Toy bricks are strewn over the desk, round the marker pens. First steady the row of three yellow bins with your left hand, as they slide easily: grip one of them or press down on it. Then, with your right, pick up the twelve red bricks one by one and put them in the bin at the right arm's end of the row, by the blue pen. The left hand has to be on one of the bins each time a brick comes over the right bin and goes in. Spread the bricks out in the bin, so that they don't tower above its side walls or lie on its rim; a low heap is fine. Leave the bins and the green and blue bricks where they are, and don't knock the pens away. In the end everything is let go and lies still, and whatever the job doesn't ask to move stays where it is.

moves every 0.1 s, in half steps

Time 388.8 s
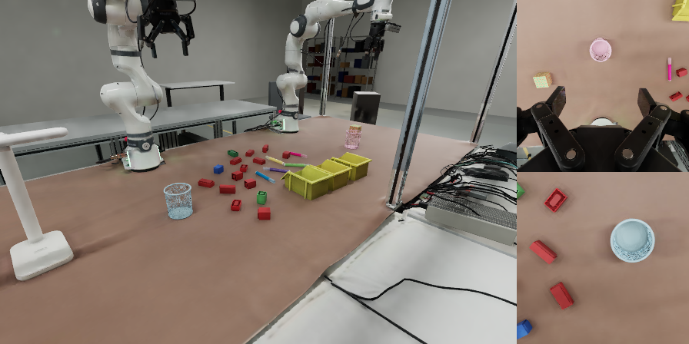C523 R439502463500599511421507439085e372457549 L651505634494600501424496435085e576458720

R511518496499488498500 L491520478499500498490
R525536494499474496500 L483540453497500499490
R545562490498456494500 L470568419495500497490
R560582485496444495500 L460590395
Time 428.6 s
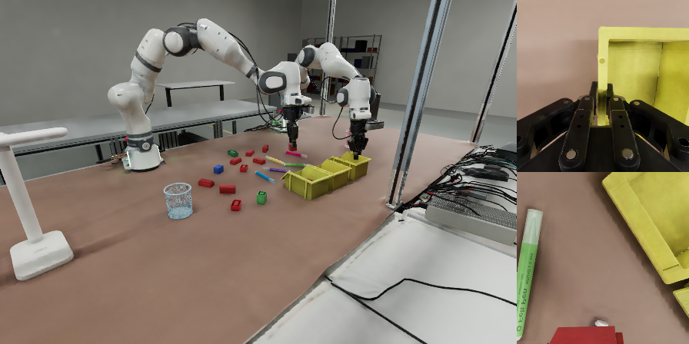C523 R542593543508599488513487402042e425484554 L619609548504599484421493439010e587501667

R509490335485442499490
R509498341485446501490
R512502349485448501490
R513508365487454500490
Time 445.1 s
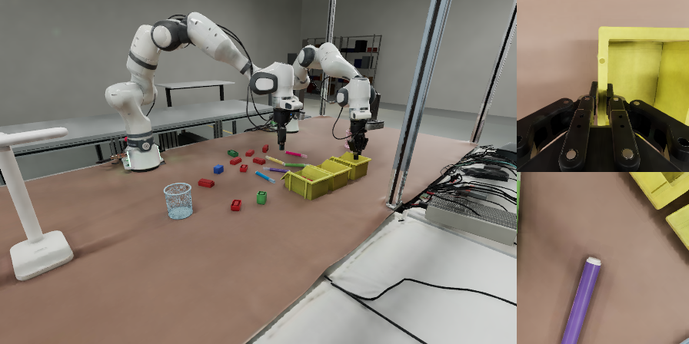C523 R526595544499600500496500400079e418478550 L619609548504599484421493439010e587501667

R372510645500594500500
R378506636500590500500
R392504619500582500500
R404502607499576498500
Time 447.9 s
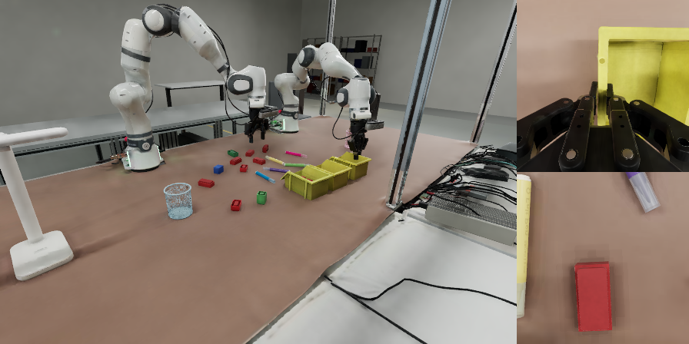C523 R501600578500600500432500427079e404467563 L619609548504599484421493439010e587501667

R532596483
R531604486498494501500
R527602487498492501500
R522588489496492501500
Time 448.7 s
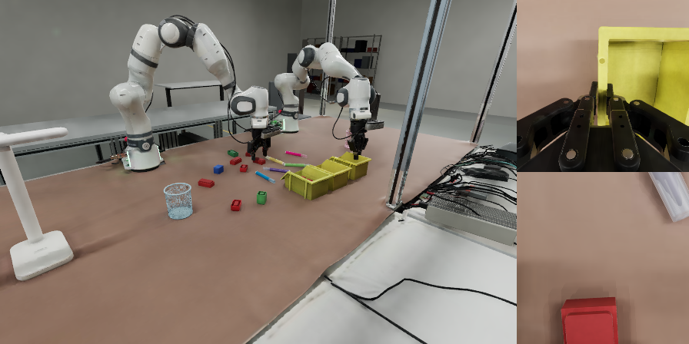C523 R503622576499600503431502428079e418476562 L619609548504599484421493439010e587501667

R497512490494492500500
R497506490494492500500
R499504492496492499500
R499504492496492499460
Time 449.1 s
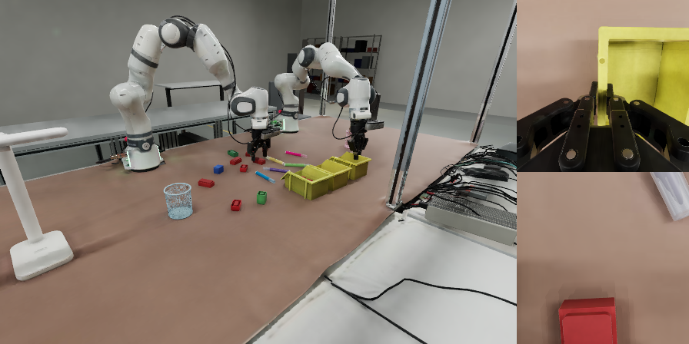C523 R503622576499600502431501427078e418477562 L619609548504599484421493439010e587501667

R499504492496492499460
R500504494496494499460
R501504496497496499460
R499504498497498499460
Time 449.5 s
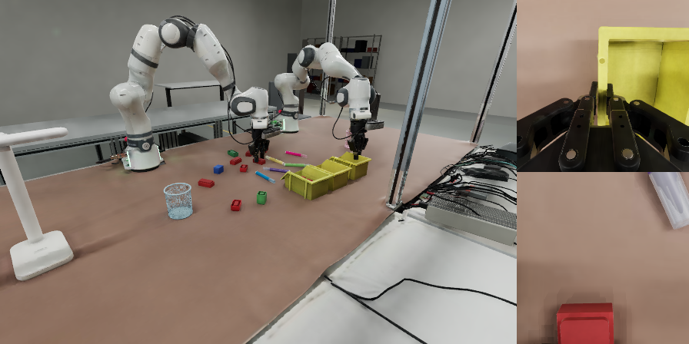C523 R503622575500600500434500425034e418477562 L619609548504599484421493439010e587501667

R500502500500500500463
R498502501500500500469
R498502501500502500469
R498482501500502500469
R498460501
R505424490497494499490
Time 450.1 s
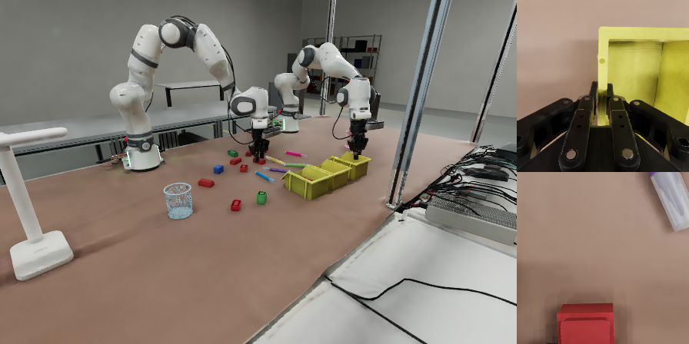C523 R504622575500600500434500425031e417476562 L619609548504599484421493439010e587501667

R512390477497486499490
R532378437493466498490
R551378397489448497490
R571398363487436498490
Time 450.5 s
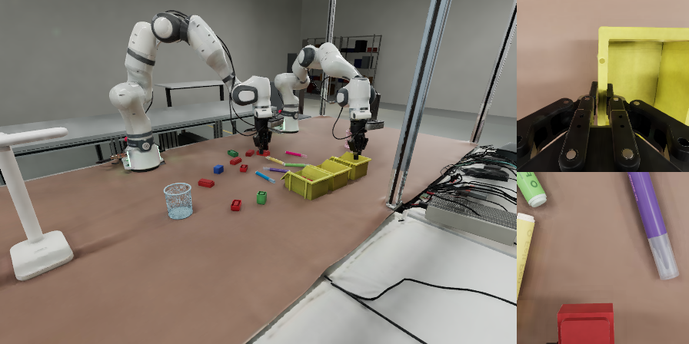C523 R510607567504600496448499415031e412472560 L619609548504599484421493439010e587501667

R582422345485430499490
R589442341484428501490
R594454343484428501490
R602468349482428504490
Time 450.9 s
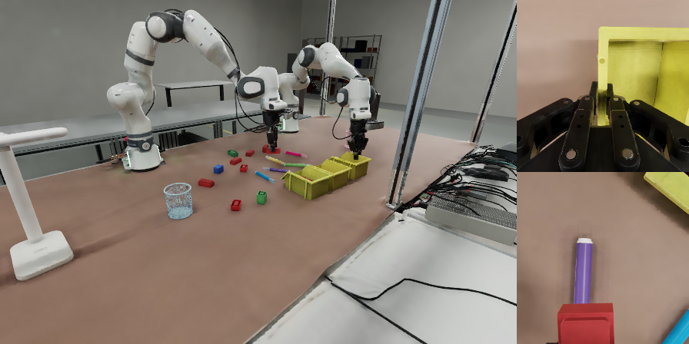C523 R522598543509599489482491402031e413473554 L619609548504599484421493439010e587501667

R607476350482428504490
R609486351481428506490
R611492348481428506490
R608498353479432507490
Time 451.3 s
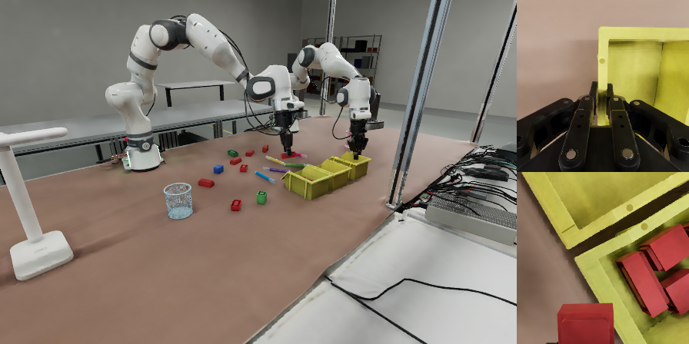C523 R536595520514597482518480404031e420481546 L619609548504599484421493439010e587501667

R605502358482434508490
R596504374484442507490
R589502387486448509490
R578500405488456508490
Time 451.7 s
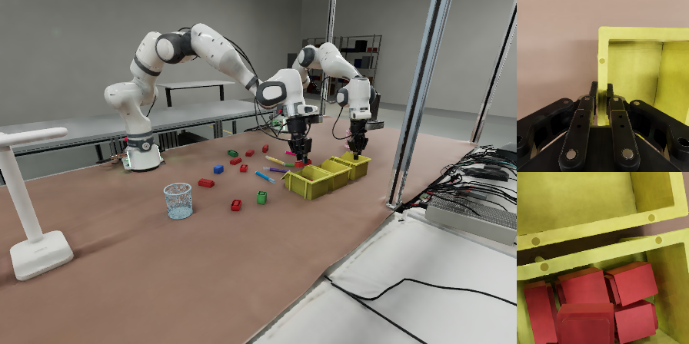C523 R548597500518596476546471416031e427492539 L619609548504599484421493439010e587501667

R568498417490462508490
R548494447495476504490
R531492471499486503490
R517490488501494504490
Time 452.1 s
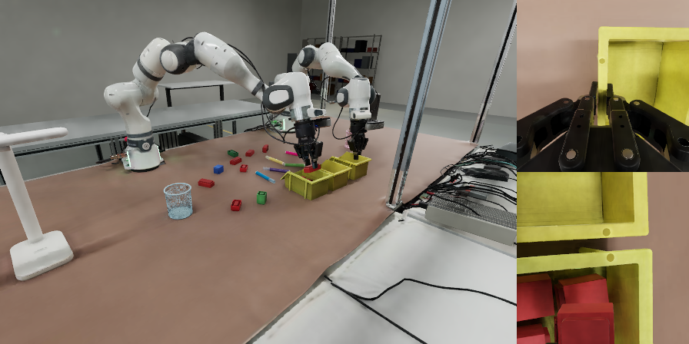C523 R555599492520595474556468424031e431499536 L619609548504599484421493439010e587501667

R507486496
R504484499
R503484497
R503488495
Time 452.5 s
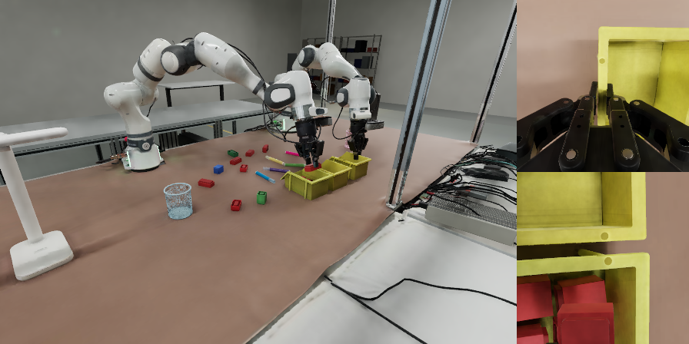C523 R555597493519595475557469424031e431500535 L619609548504599484421493439010e587501667

R503494495
R501502496
R500506500
R501506502
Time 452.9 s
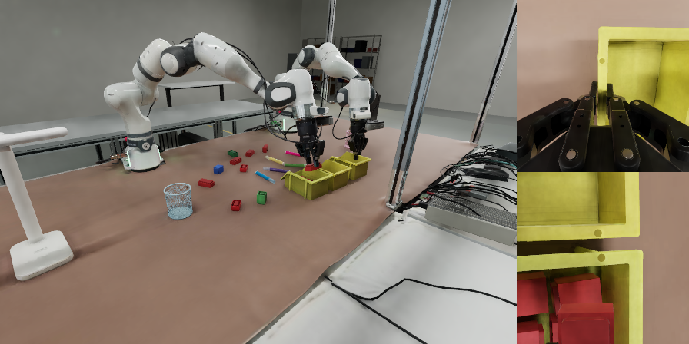C523 R555597491518595475558470424031e431501534 L619609548504599484421493439010e587501667

R499502504
R501498504
R501496502
R501496502
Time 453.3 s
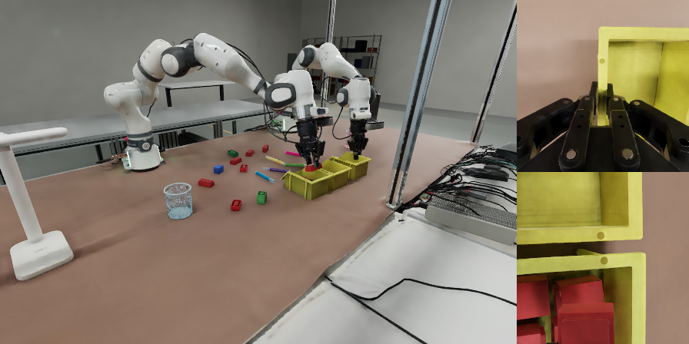C523 R555597492518595476558470424031e431502534 L619609548504599484421493439010e587501667

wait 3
R505522496
R511548490
R517570486
R522584482
R523578480
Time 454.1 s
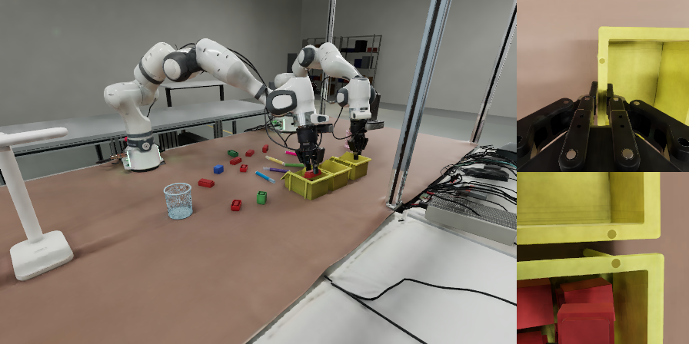C523 R555605491516596477558472424031e433506533 L619609548504599484421493439010e587501667

R524566482
R522542484496498495490
R520524489496498495490
R511508494496498495514
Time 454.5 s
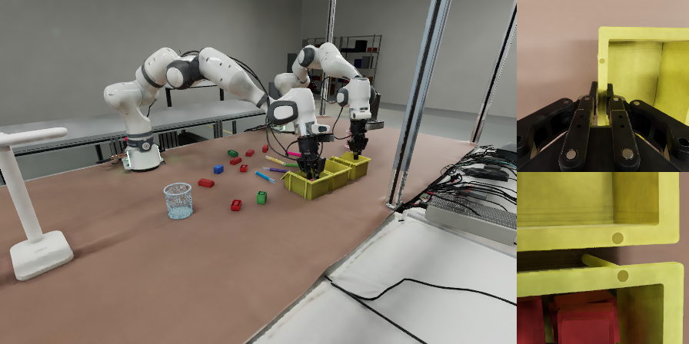C523 R557612490517596477558472424031e435512533 L619609548504599484421493439010e587501667

R501500497497500497509
R496494499497500497509
R489490499
R486466502
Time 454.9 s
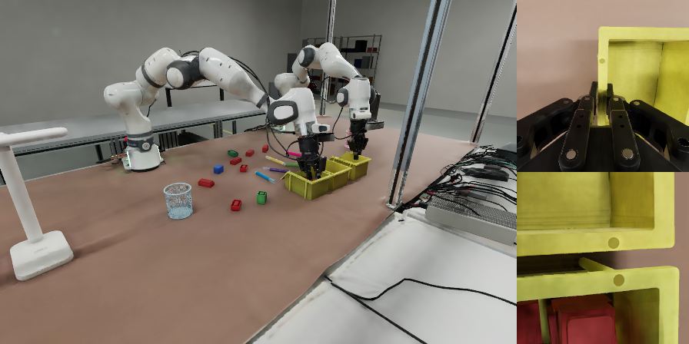C523 R558612490518596477558471424040e435511533 L619609548504599484421493439010e587501667

R483444506
R466412511499506498500
R449388517502512499500
R394402528509526501500
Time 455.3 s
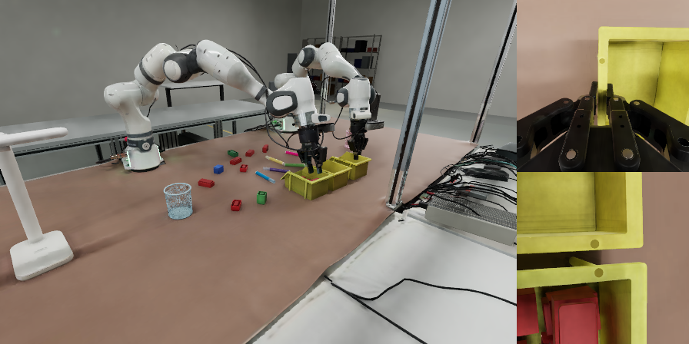C523 R557601491520595475556469424040e432504534 L619609548504599484421493439010e587501667

R344426536517540501500
R300464544521548501538
R278490547525552500538
R269504548525554498537
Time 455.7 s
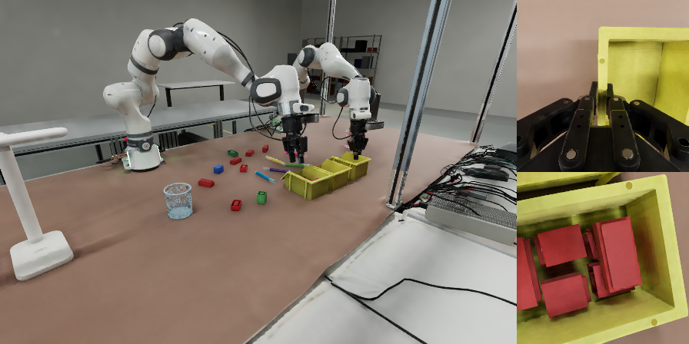C523 R536594494514597479541475412060e420485536 L619609548504599484421493439010e587501667

R268508550525556498524
R272506549523556499512
R276504550520556498500
R280500548520558498500
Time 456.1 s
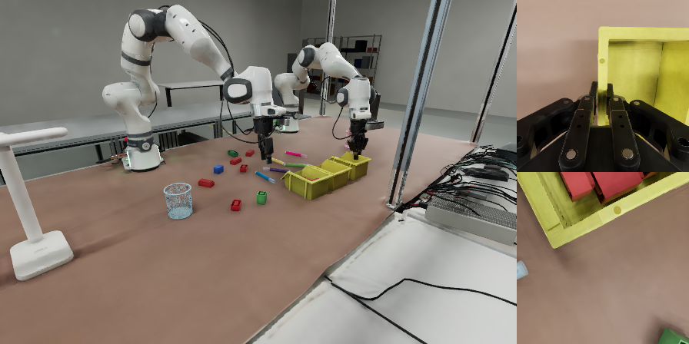C523 R507597499508599486519485403078e405471540 L619609548504599484421493439010e587501667

R284500547518558498500
R285498545516560499500
R288496541514560498500
R299496540514558498500
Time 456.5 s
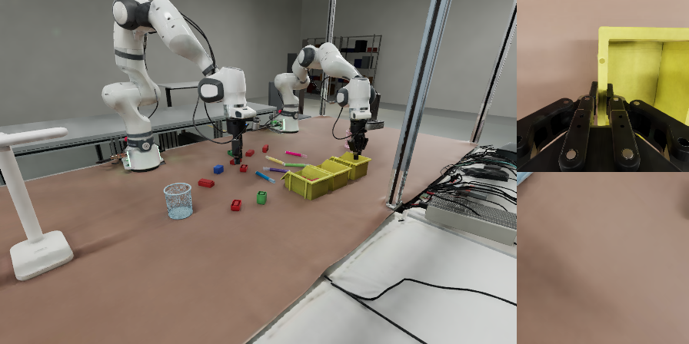C523 R479598505502600493495493400078e390462547 L619609548504599484421493439010e587501667

R306496538512556498500
R325494532510552499500
R343494528508548498500
R370494526506544498500
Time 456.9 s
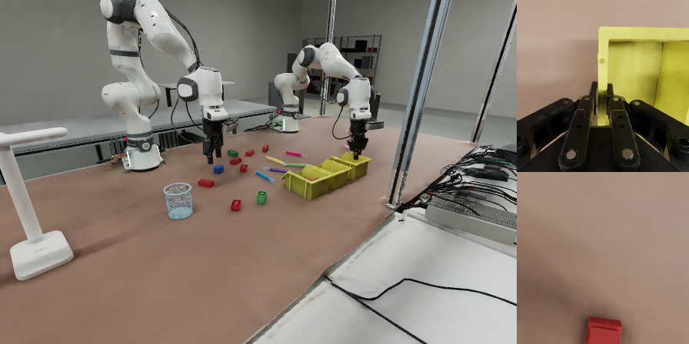C523 R455599509499600498475498403078e378457555 L619609548504599484421493439010e587501667

R388494524503540497500
R421494517503530497500
R451494512503522495500
R473492507503516495500
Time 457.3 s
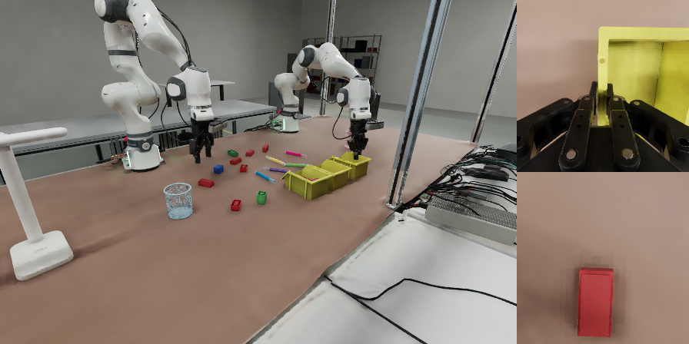C523 R445599511498600499466499406078e371456559 L619609548504599484421493439010e587501667

R483494506501514496500
R487494504501514496500
R485496505501514496500
R487494504501512496500
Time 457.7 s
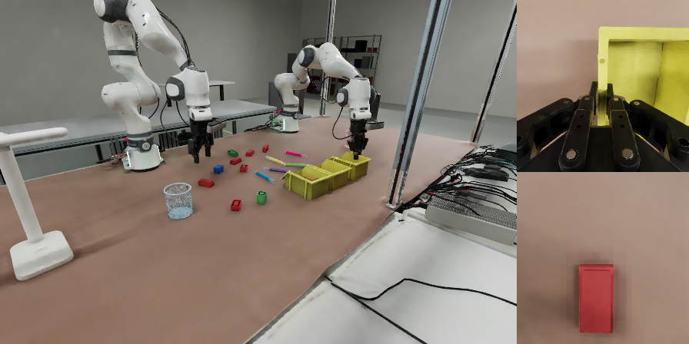C523 R444599511498600500463500407078e370456560 L619609548504599484421493439010e587501667

R490494501501508496500
R496494499
hold
hold
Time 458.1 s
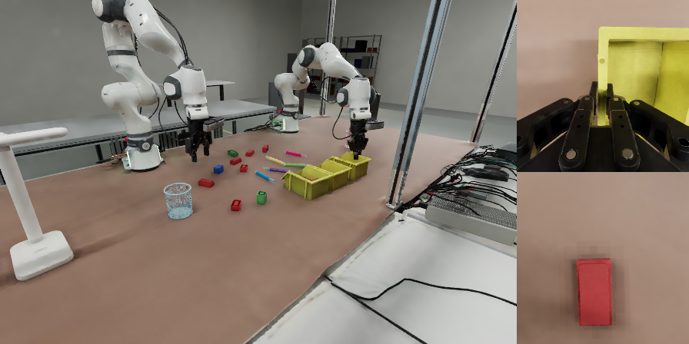C523 R443598511500600500460500408078e368456562 L619609548504599484421493439010e587501667

R504504499
R504504501
R503504501
R503504501
R503504501
R503504501
R503504501
R503504501
R513524496
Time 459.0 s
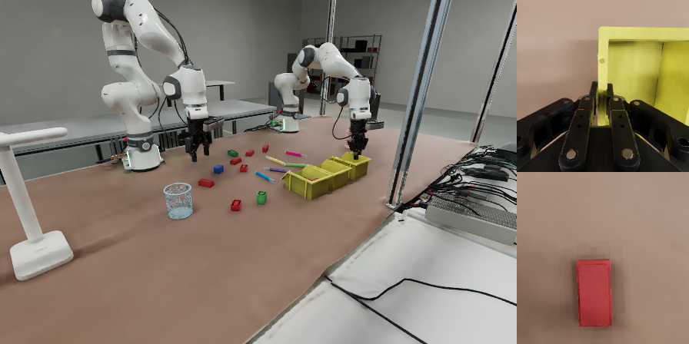C523 R443598511500600500460500409078e368456561 L619609548504599484421493439010e587501667

R522546489
R531574486
R536596482
R532602483
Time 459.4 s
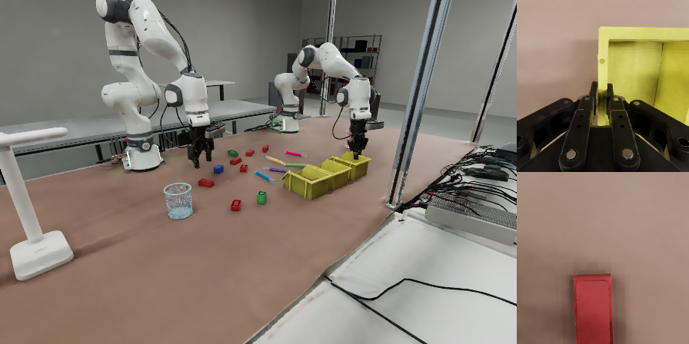C523 R445606510502600500459501409078e375457556 L619609548504599484421493439010e587501667

R527602485
R519588487
R513574487
R502554493
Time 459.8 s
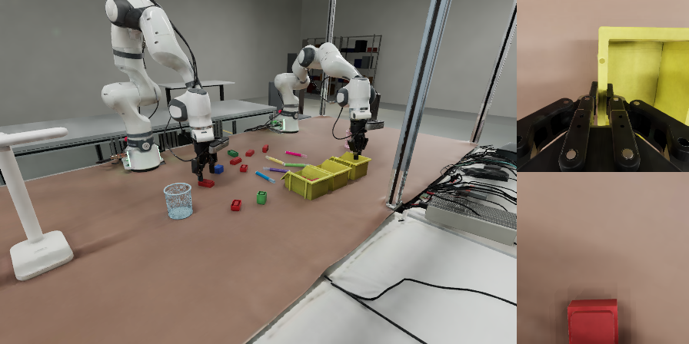C523 R447619510501600502459502409078e387461546 L619609548504599484421493439010e587501667

R494540496
R492522494
R496510493
R496502493
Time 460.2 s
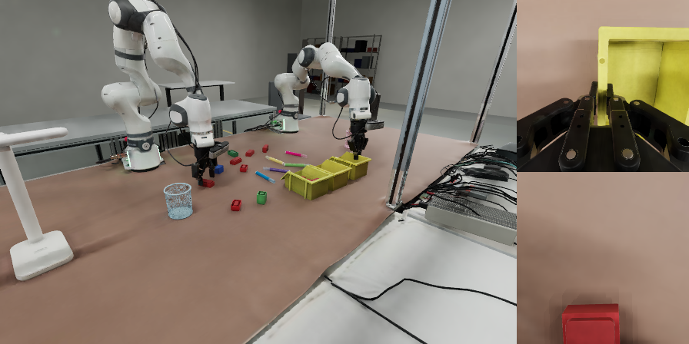C523 R447623511501600502459502409078e391463543 L619609548504599484421493439010e587501667

R498500492
R498498492496498501460
R498498492496498501460
R498498492496498501460
